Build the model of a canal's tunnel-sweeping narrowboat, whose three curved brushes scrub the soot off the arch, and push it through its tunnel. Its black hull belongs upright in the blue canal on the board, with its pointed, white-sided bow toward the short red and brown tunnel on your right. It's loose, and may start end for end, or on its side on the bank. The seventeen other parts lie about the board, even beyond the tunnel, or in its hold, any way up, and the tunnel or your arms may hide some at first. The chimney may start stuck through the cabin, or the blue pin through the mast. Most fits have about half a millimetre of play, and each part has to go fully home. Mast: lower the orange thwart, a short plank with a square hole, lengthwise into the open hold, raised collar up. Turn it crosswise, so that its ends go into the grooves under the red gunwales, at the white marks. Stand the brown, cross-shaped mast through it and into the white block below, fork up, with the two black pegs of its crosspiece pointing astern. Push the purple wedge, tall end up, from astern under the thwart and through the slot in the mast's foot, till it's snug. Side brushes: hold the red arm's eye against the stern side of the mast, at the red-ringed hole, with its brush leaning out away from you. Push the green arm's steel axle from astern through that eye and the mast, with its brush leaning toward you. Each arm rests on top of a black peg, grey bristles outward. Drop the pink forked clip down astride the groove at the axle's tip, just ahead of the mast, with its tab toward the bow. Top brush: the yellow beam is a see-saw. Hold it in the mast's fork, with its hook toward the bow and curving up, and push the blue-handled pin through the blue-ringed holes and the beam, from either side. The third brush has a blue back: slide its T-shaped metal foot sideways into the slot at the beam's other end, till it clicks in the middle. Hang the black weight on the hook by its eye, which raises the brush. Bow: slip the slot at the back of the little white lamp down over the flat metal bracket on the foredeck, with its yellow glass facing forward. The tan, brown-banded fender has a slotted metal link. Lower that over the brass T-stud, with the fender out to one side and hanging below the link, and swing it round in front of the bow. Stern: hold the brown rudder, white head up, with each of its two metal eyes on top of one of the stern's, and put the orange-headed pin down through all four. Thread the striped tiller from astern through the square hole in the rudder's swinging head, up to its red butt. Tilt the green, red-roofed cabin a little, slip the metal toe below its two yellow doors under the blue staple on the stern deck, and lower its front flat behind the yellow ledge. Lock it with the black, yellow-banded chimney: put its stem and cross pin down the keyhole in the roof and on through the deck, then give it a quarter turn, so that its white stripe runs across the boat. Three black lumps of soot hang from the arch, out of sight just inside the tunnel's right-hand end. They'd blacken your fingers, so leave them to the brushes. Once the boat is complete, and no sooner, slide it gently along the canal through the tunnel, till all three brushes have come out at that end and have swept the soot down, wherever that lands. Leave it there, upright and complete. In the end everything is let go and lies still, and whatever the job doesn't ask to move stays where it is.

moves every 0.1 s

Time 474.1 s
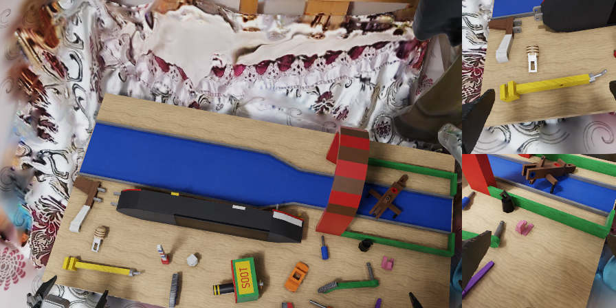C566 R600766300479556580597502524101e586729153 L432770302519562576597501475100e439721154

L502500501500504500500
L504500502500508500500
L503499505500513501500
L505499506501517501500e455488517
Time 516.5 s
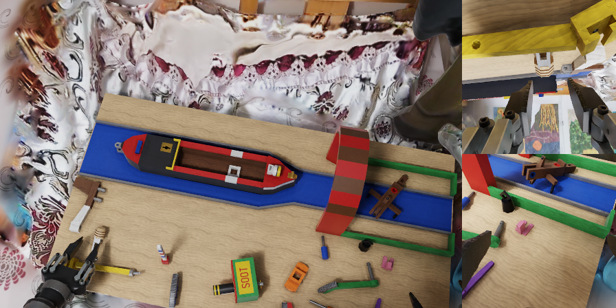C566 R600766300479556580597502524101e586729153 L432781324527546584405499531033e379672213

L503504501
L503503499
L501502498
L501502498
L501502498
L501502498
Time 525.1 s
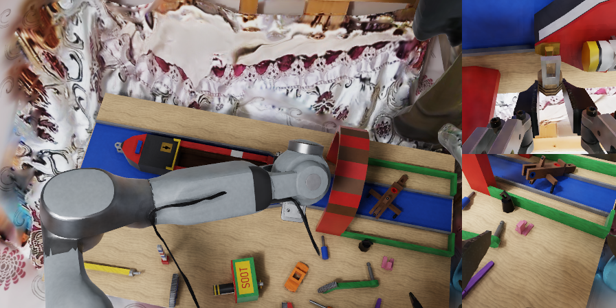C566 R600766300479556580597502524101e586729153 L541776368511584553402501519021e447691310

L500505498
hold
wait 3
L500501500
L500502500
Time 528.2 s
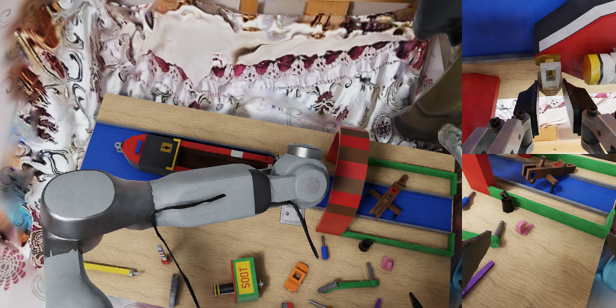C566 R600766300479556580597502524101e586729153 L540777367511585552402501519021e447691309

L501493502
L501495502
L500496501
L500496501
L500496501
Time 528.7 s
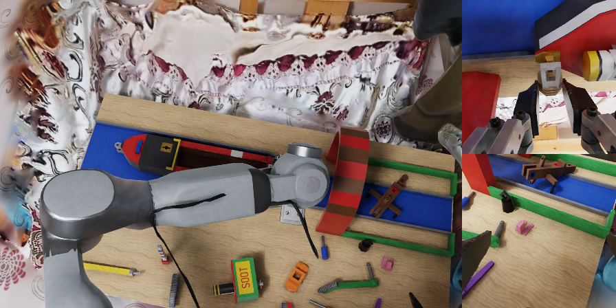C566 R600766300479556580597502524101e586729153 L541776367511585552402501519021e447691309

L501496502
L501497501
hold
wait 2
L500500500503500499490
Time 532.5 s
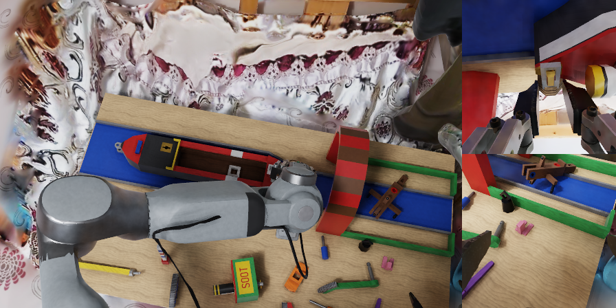C566 R600766300479556580597502524101e586729153 L541779368513577563402501520021e444694308

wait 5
L501500500500503500490
L503500500501507500490
L504500499500512500490
L504500497500515500490
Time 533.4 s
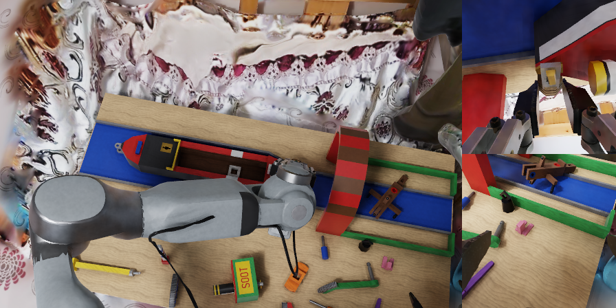C566 R600766300479556580597502524101e586729153 L542779368521576561405500532021e442692308

L504500497500516500490
L504500496500517500490
L504500496499517500490e484496495
L503500495499516500490e485497495
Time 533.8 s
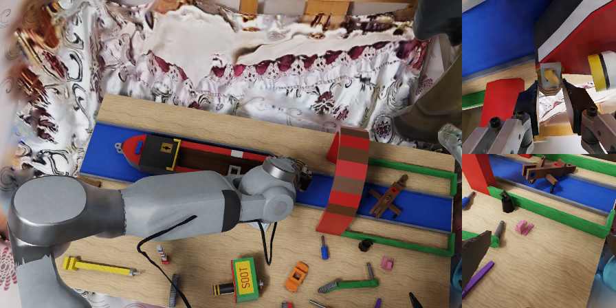C566 R600766300479556580597502524101e586729153 L544779366535576554416500554021e436689306

L503500496499516499490
L503500496500516500490
L502500496500516500490
L502500496500516500490
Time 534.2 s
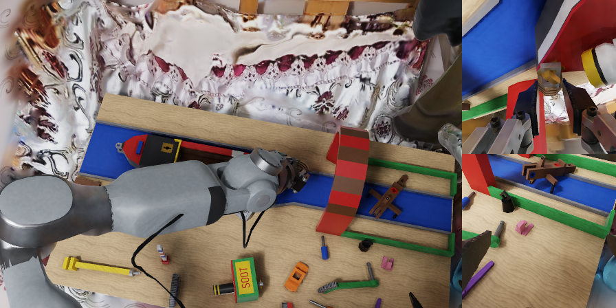C566 R600766300479556580597502524101e586729153 L546779364548576544432501573021e432686305

L501500496500516500490
L501500496500516500490
L501500496499516501490e503480503
L500500497499516501490e506479503
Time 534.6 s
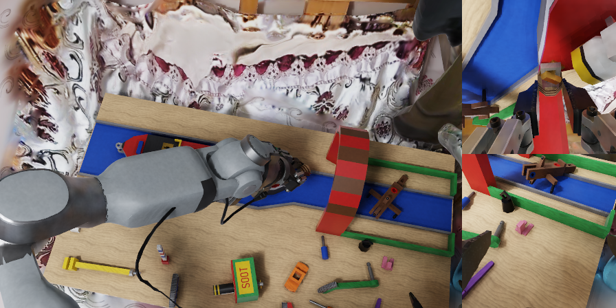C566 R600766300479556580597502524101e586729153 L547779362557576531451501587021e432681305

L500500497500516501490
L500500497501516500490
L501500498501516500490
L501500497500515500490
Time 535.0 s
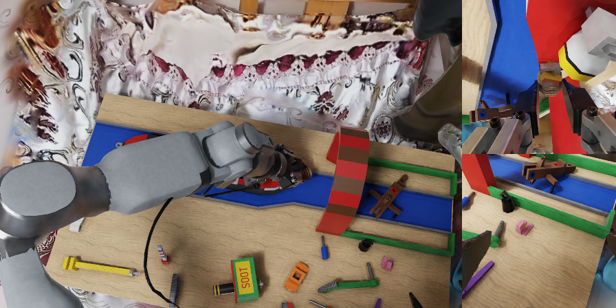C566 R600766300479556580597502524101e586729153 L548779360563576517473501596021e434676307

L500500497500515501490
L500500497500516501490
L500500497500516500490
L500500497500516500490
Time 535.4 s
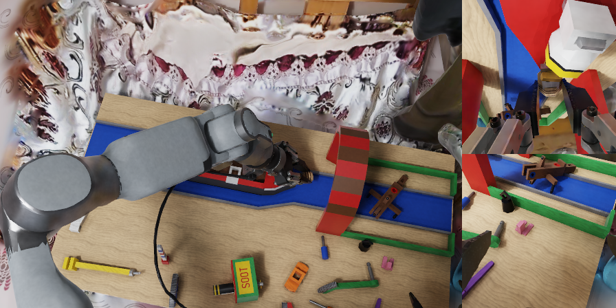C566 R600766300479556580597502524101e586729153 L548779357565576501497501600021e439674308

L499500497500516500490
L499500497501516501490
L499500499501513501490
L499500499500510500490e508507502
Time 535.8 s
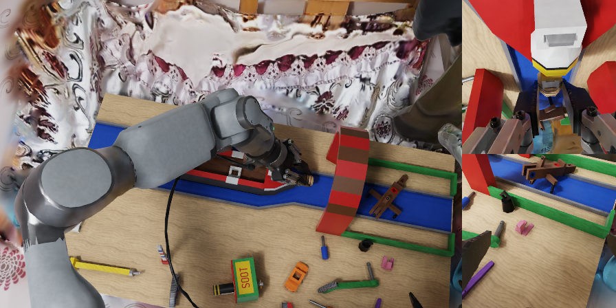C566 R600766300479556580597502524101e586729153 L548779355563576487519500598021e445674310

L499500501500505500490e502507501
L501499502
hold
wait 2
L501499501500500500516
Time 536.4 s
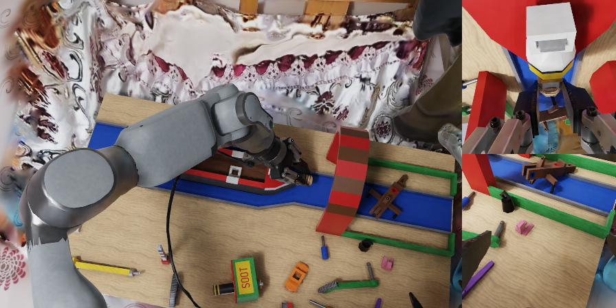C566 R600766300479556580597502524101e586729153 L548779355563576486522501598022e446676310

L501499500500500500516
L501499500500500500514
L500500499500500500505
hold
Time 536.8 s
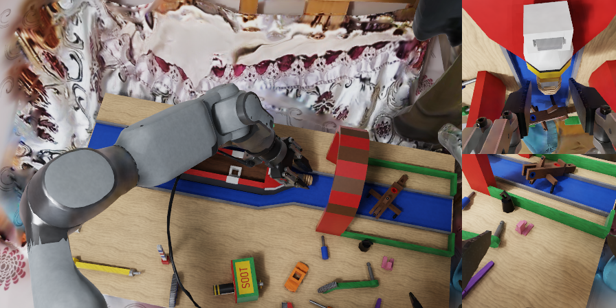C566 R600766300479556580597502524101e586729153 L548779356563576486521500598036e446676310

hold
hold
L497496501
L494493502
L490487503
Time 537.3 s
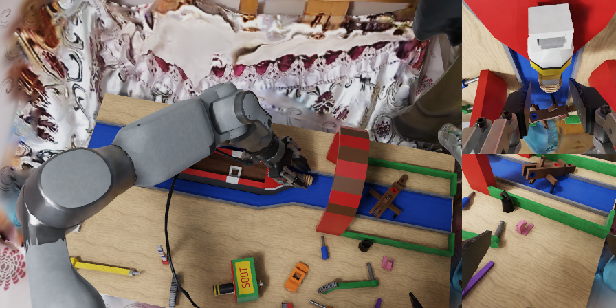C566 R600766300479556580597502524101e586729153 L547777356563577486521501598036e445675310

L488484503
L490485503
L492488502
L496493500e493501498
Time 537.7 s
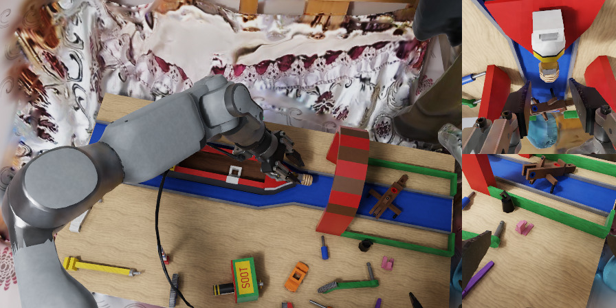C566 R600766300479556580597502524101e586729153 L543772357563577486521500598036e441672309

L498497501e496503499
hold
hold
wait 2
L500500495499496501500
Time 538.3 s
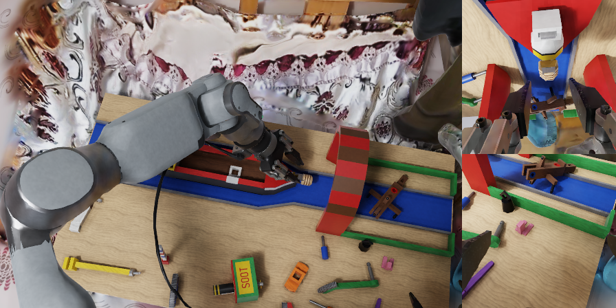C566 R600766300479556580597502524101e586729153 L542772357563577487520501598036e440672308

L499500491499491503500
L498498479499487505500
L499496471498485505500
L499495461497485505500
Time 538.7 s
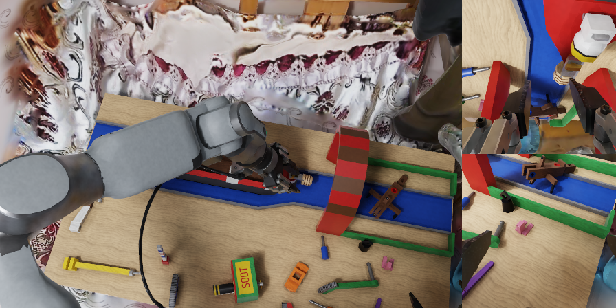C566 R600766300479556580597502524101e586729153 L541772350559581498498504600036e433670306

L498495458497484506500
L500495471499492503500
L501494471499493502500
L496495470499486505500e494487495
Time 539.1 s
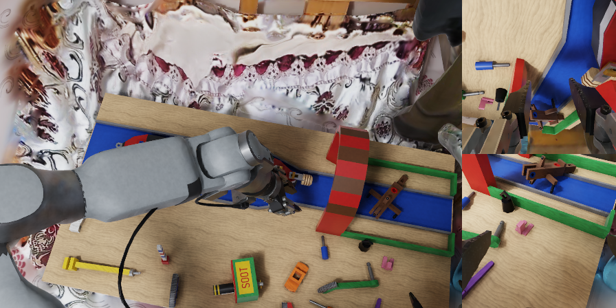C566 R600766300479556580597502524101e586729153 L540771339553584507478506597036e427669303

L500496468498491503500e500481498
L497498468499492504500
L494499468499487506500
L498498467498491504500e506485500
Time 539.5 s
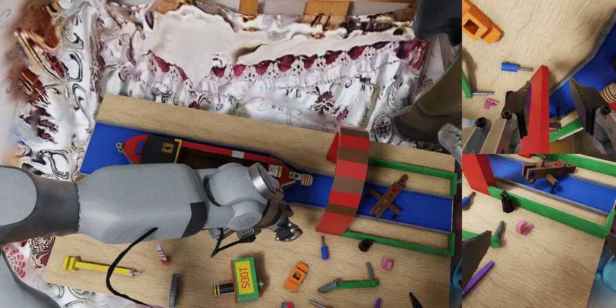C566 R600766300479556580597502524101e586729153 L540770327547587513462507592036e426665302

L500498468498491503500e512479502
L493500469499486506500
L496501472499492505500
L499502473499491504500
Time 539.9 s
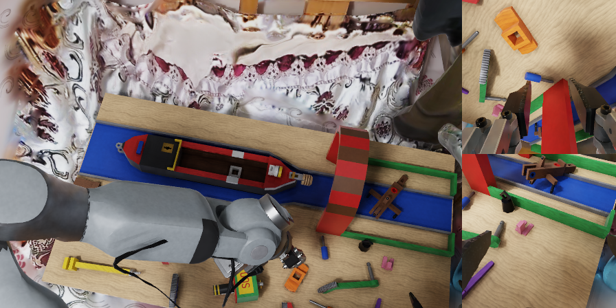C566 R600766300479556580597502524101e586729153 L538771316539590518446506584036e431659303

L498502474499485505500e524487506
L500501476498492504500e520487505
L498504483499492505500
L497508486499487505500
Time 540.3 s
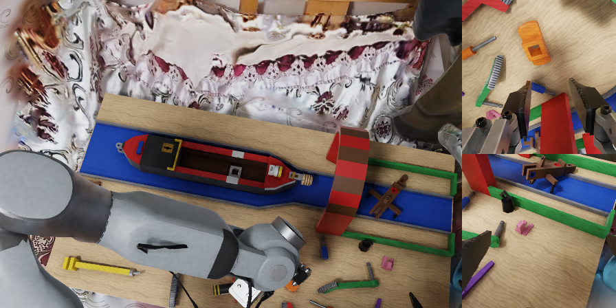C566 R600766300479556580597502524101e586729153 L538772309529593522431505572036e439657306

L500507483499491504500
L501508489499492503500
L501509493499491503500e511519507
L501510494499491503500e509523507
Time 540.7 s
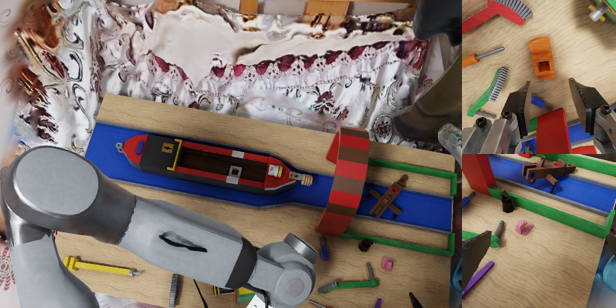C566 R600766300479556580597502524101e586729153 L538775305521595524422502562036e445661308

L503508494498493502500
L503506497499495502500
L502505501500496501500
L501506501500497501500e500518502
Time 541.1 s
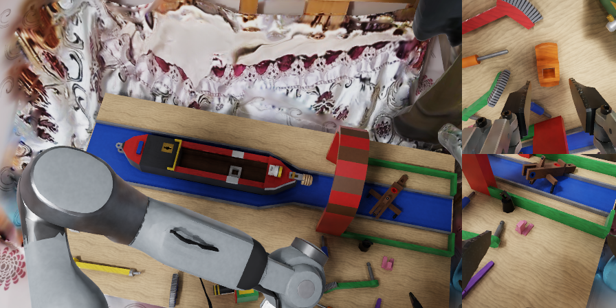C566 R600766300479556580597502524101e586729153 L538778304517595525417500556036e448665310

L500507501499497501500e499521502
L502506499499497501500
L501503501
Le499505500
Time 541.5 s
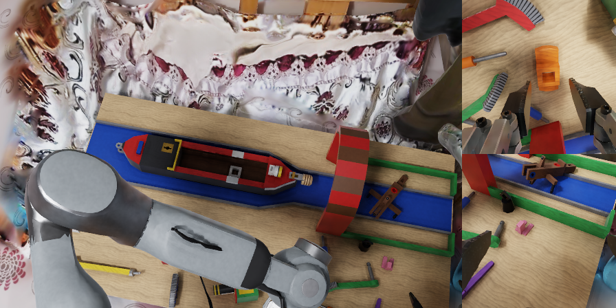C566 R600766300479556580597502524101e586729153 L539780304515596524416500554036e449670311

Le497504500
hold
hold
hold
L500504502500500499507
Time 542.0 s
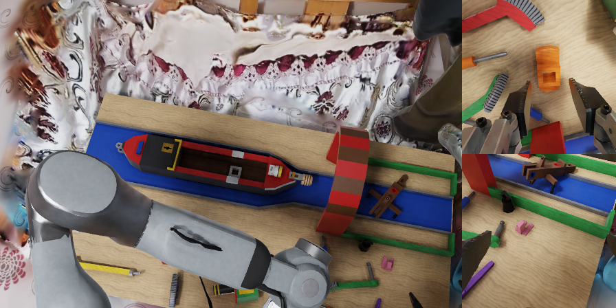C566 R600766300479556580597502524101e586729153 L539780304516596525416500554037e448671311

L501508503499500499507
L500513502499500500505
L500513502e498520500
L500512500e497522500
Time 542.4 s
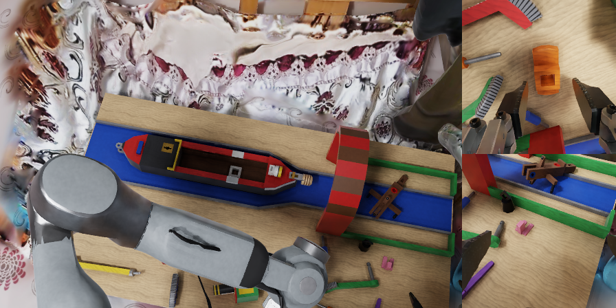C566 R600766300479556580597502524101e586729153 L539784305516596524416500554042e448675311

L502509499
L501505500
L501504501
L501506500
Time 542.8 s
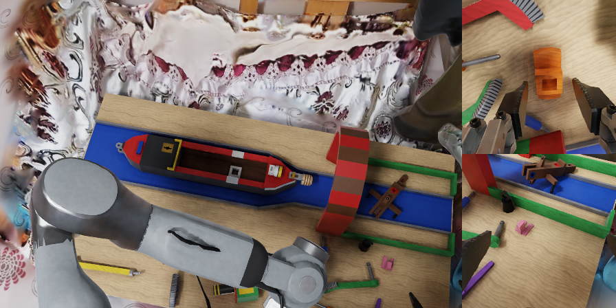C566 R600766300479556580597502524101e586729153 L540786306516596524416501554042e447679311

L501508500e498515499
L500508499e498517499
L501504499499500500460
L500501500500500500460
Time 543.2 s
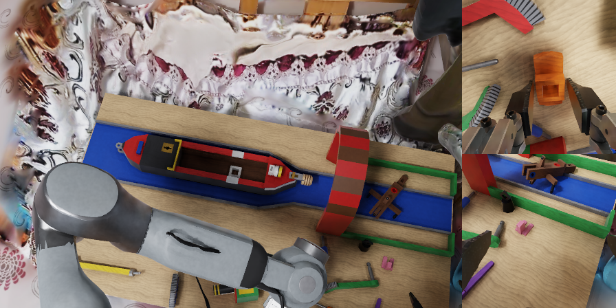C566 R600766300479556580597502524101e586729153 L540788306516596524416501554028e447683310

L500500500500499500469
L500500499500500500476
L500500499500500500476
L500500499500500500476
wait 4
L500493500
